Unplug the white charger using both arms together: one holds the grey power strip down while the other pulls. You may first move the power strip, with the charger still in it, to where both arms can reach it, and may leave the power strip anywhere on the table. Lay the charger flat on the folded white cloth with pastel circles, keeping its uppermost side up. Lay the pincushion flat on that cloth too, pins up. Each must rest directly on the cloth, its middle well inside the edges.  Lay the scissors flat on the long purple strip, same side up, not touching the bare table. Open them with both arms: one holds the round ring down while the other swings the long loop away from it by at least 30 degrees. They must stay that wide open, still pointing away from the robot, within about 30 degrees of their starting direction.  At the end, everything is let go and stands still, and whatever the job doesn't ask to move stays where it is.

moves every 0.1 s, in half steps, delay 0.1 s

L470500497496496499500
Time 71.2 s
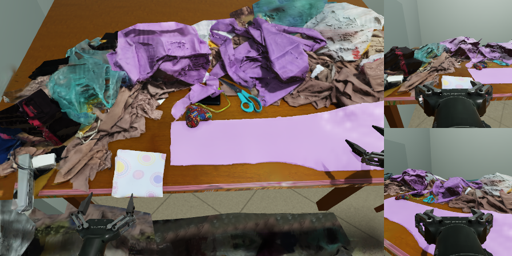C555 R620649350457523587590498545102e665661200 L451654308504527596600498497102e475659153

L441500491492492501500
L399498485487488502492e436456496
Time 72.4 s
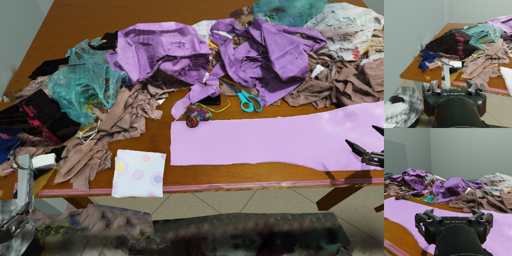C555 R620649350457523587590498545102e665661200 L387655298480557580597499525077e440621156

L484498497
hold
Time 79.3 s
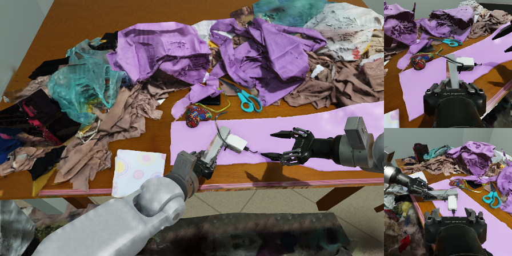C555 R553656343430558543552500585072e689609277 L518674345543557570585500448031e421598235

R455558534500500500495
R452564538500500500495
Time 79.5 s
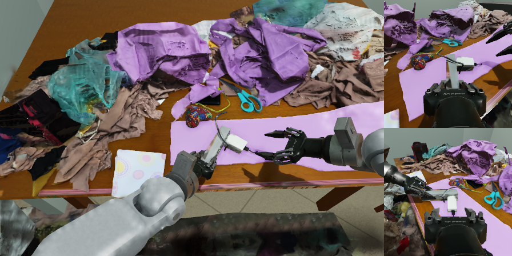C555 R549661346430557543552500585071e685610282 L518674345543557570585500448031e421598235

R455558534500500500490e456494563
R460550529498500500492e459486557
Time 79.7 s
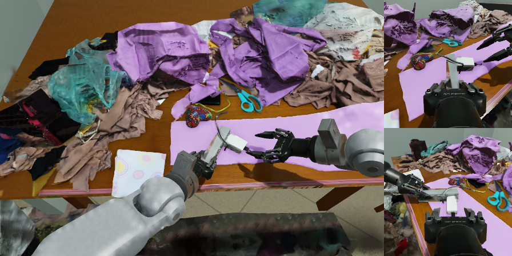C555 R544667350430557543552500585066e681611288 L518674345543557570585500448031e421598235

R465538524500500498489
R469534523500502500492
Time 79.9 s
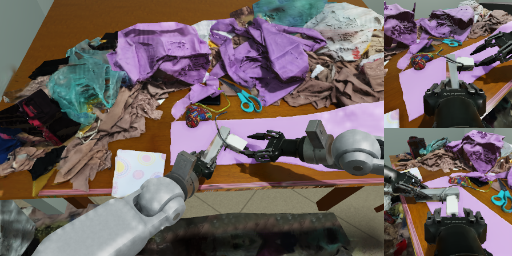C555 R540671352430558543552500585059e677610293 L518674345543557570585500448031e421598235

R481520513500500500460
R495510505500500500460e492484513
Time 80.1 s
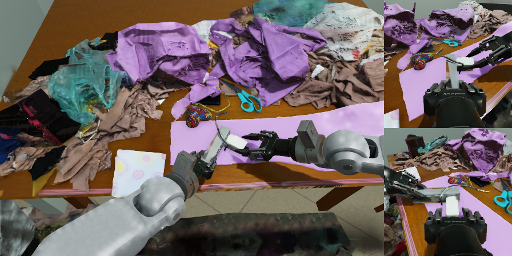C555 R538674354430558543553500585045e675610295 L518674345543557570585500448031e421598235

R500500502500500500460e497482506
R500500500500500500464
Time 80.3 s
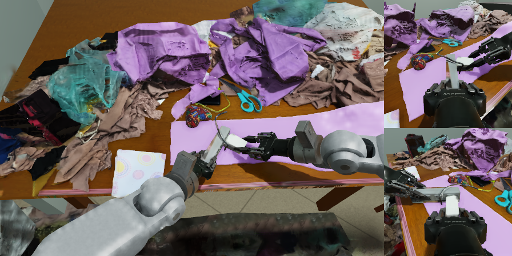C555 R538674354430557543553500585037e675610296 L518674345543557570585500448031e421598235

R500500500500500500464
R500500500500500500464
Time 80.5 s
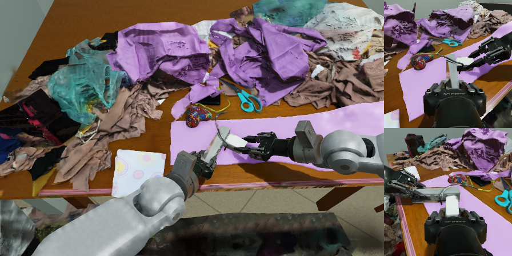C555 R538674354430557543553500585037e675609296 L518674345543557570585500448031e421598235

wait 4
R509500494
R518500489
R525500484
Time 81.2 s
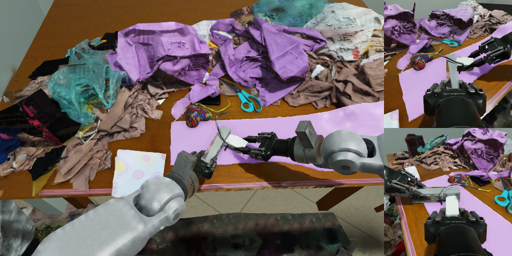C555 R539674353430557543553500585037e676609295 L519674345544557569585500447031e421598236

R526500482e517462485 L493502503
R537498476e523454476 L489502506
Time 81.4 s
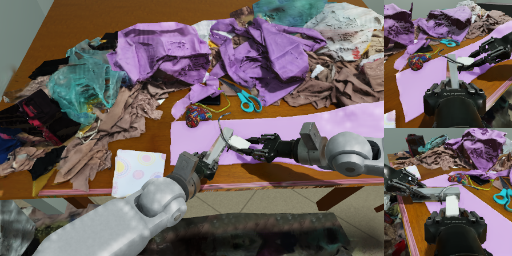C555 R541674352430557543553501585037e678606293 L520674344545557569584499446030e421598236

R551496469 L482502509
R541460475 L475502514
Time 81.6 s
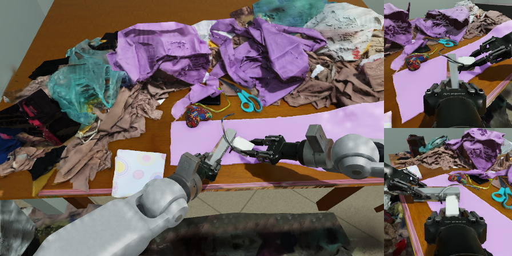C555 R546673349430557543553500585037e681603290 L518674345543557570585500447030e421598236

R521418486 L493502503
R503408494e515464476
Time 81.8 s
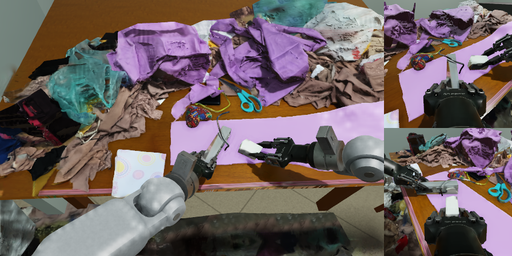C555 R549667347431558542553501585037e683600286 L518674345543557570585500448030e421598235

R500426498e509468485
R500464498
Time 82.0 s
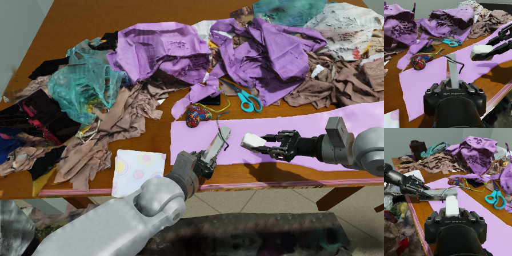C555 R549659347430558543553501585037e685598284 L518674345543557570585500448030e421598235

R500486500
hold
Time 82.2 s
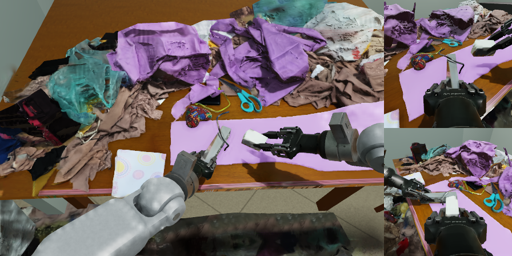C555 R549658347430557543553500585037e685597284 L518674345543557570585500448030e421598235

hold
L500500500500502500527
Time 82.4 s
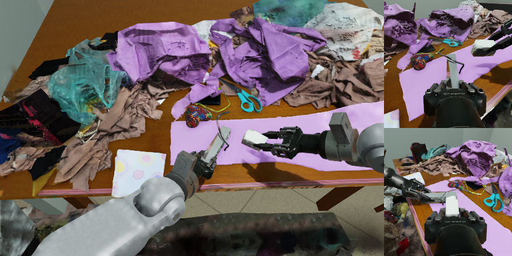C555 R549658347430557543553500585037e685597284 L518674345543557570585500448030e421598235

L500500500500502500527
L500498500500500500523
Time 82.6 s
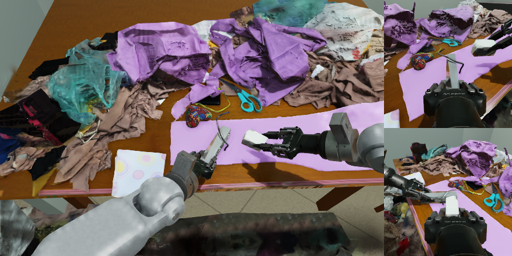C555 R549658347430558543553500585037e685597284 L517675345543558570585500448049e421598235

L506496499500500498507
L506496499
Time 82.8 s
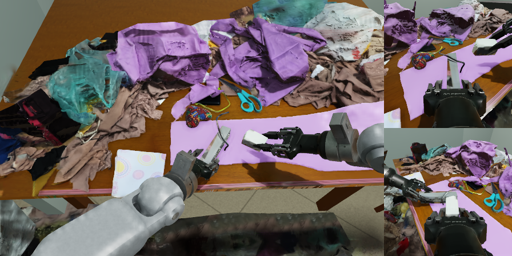C555 R549658347430558543553500585037e685597284 L517675345543558570585500448055e421598235

L504496499
L504498499
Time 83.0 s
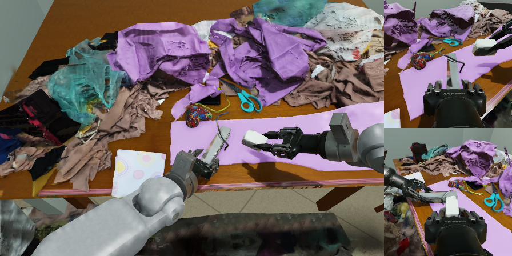C555 R549658347430558543553500585037e685597284 L517675345543557570585500448055e421598235

L499466496
L496434491
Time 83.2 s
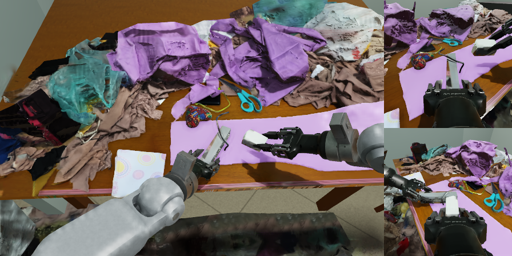C555 R549658347430557543553500585037e685597284 L517674344543558569585499448055e421598234

L478408518497508506500
L464406542490516510500
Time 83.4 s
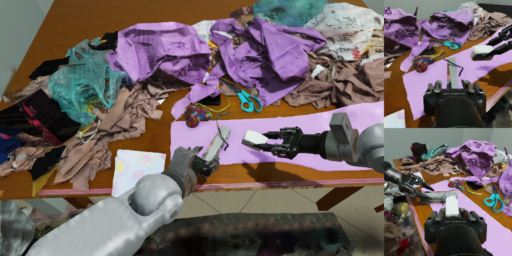C555 R549658347430557543553500585037e685597284 L517666343545560566583499444055e421595232

R471490495 L434434595487520516511
R439482487 L420474625482526519511
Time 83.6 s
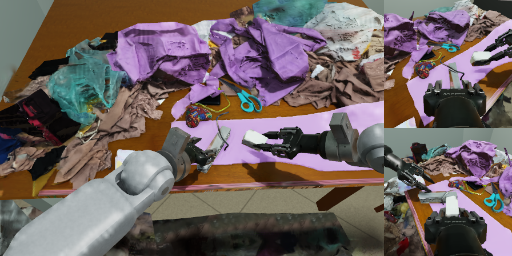C555 R548657347431558543554501584037e683596286 L513658350548566558577500437058e423590237

R393480474502500500490 L407496637480524523514e570414625
R369486472e392470610 L402496636480522523509e593412633
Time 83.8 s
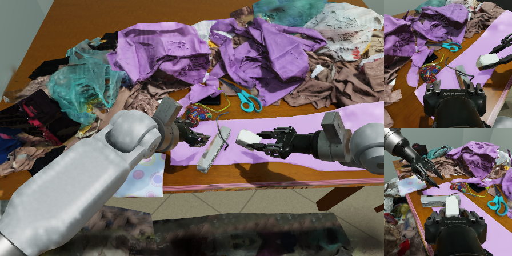C555 R539655346432558545555500583037e677595294 L507659362549574546569499428067e429583249

R354494463500498500490e367472614 L414492612486516520509
R359500472502502498490 L429494588491508515505
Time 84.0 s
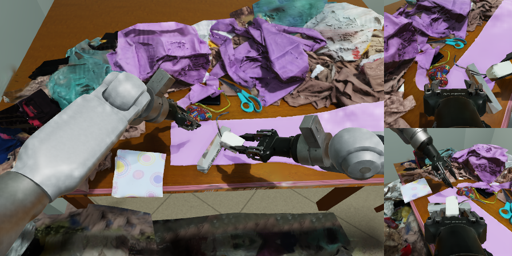C555 R525654342432558545555501584037e664592304 L500658373547580538563500422073e437577260

R357500471502504500490 L459498547495502507500
R354502467 L480500521e523480517
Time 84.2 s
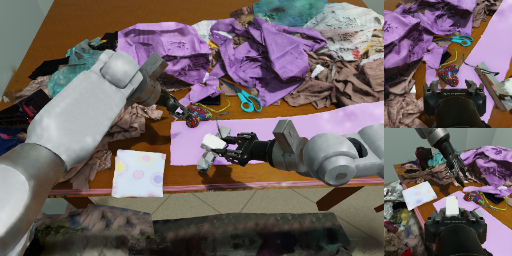C555 R511654339433557546557500582037e650592314 L496657378545582535561500421075e442575265

R355500469500502500490 L489502504e512478502
R356500473500506500490 L493500503
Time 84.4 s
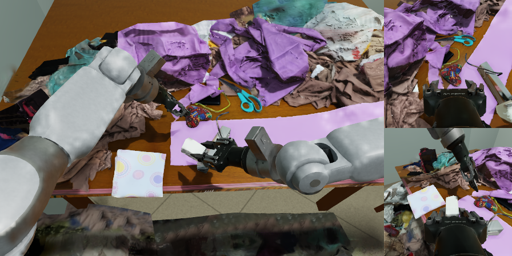C555 R497655336433558547557500582037e634592319 L495658378546582535562499421075e443574266

R359510480 L495498503
R364520485500504502490 L497498504
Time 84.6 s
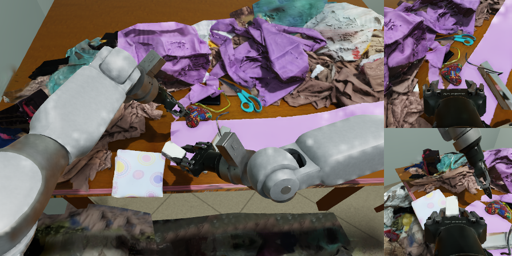C555 R482655333434558548558500581037e618594322 L494658378545582535562500421075e444573267

R403552508
R433574520e425532496 Le514478503
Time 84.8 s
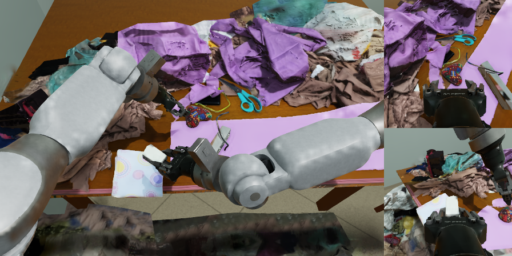C555 R471658333433557548559501581037e607597323 L494658379545582535562500421075e444572267

R471578527e458526496 Le516476503
R485560517 L496500501
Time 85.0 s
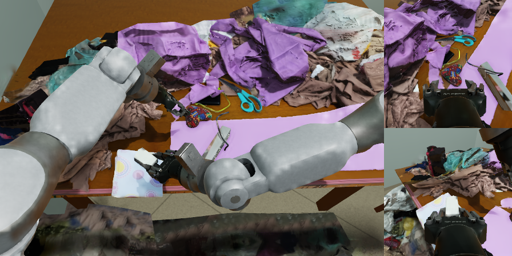C555 R467666335434557549560501580037e602599323 L495658379545582535562500421075e445571267

R495534507
R498514502
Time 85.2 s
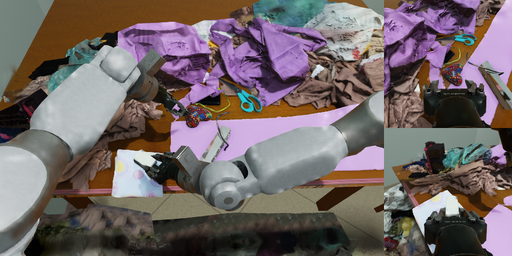C555 R467670336434557549560501580037e601601322 L494658379545582535562500421075e446570267

hold
hold
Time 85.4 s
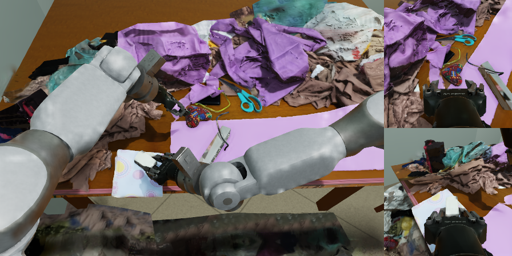C555 R467670336434557549560501580037e600601322 L494658379545582535562500421075e446570267

hold
hold
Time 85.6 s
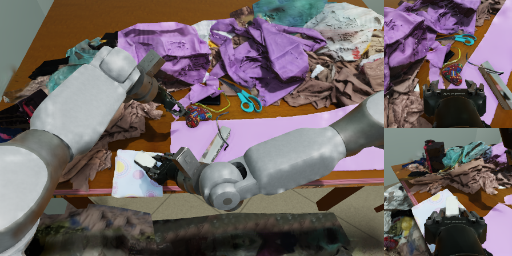C555 R467670336434557549560500580037e600601322 L494658379545582535562500421075e446570267

hold
hold
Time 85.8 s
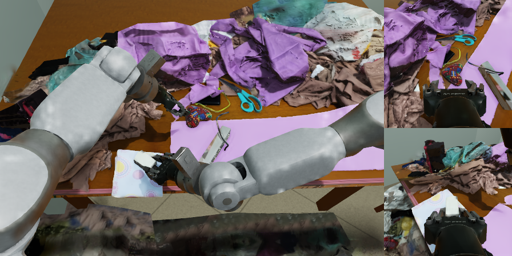C555 R467670336434557549560500580037e600601322 L494658379545582535562500421075e446570267

hold
R500502500500500500524
R500502500500500500524
R500500500500500498522
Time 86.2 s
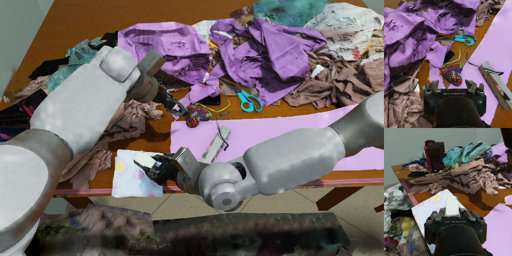C555 R467671336434557549560500580053e600601322 L494658379545582535562500421075e446570267

R500500500500500500507
hold
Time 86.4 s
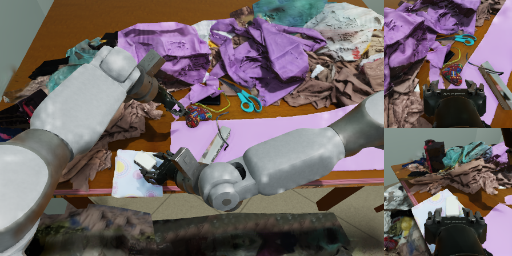C555 R466671336434557549560500580059e600601322 L494658379545582535562500421075e446570267

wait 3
R516478489
R533454476
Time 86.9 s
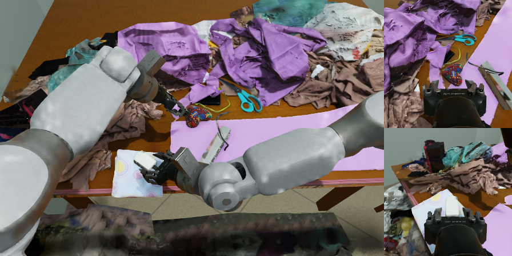C555 R468670336435558549560500580059e602600322 L494658379545582535562500421075e446570267

R552422463 L510522510500502500513
R564406453 L521544520500504500513
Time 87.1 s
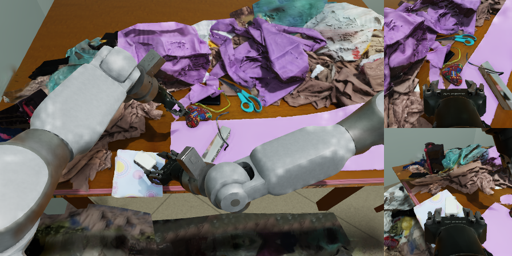C555 R473663333435558549561501580059e606597323 L495658380545582536562501421079e447571269

R588422484498502498500 L530564524498504500521
R607446518495506493500 L533566529500502500514e535530543
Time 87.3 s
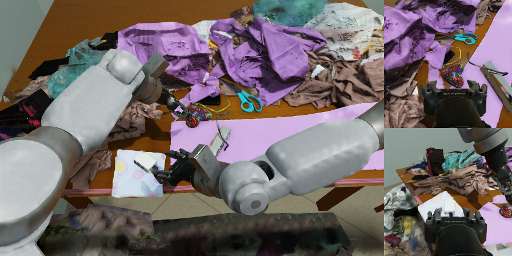C555 R481655329435559549561501580059e614592322 L498665382546582534560500420091e449573272

R620470553494510491496 L529556528500502498510e532526538
R617478560493510493500 L523554519
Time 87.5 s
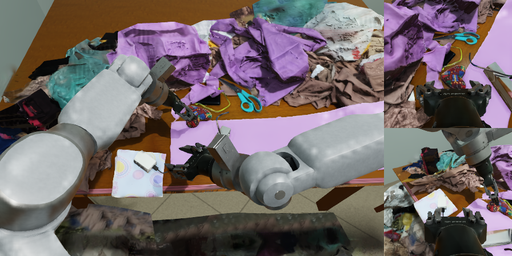C555 R493652335439562549563500577059e625589321 L502670385547582534559500419100e452576276

R618488567491512492494 L515546517
R617490569491512492500 L518540513
